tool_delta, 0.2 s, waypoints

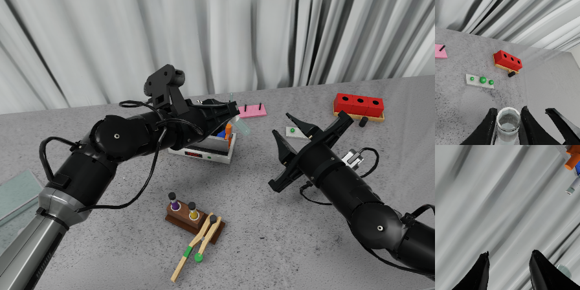R 122 432 365, -42 14 89, -65 64 -41, 30. L 13 400 379, 66 34 67, 65 -70 -29, 17. Camera 657, 0 80 60, 100 0 0

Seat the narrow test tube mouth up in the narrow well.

R517491528496508477499 L507487497503496524483
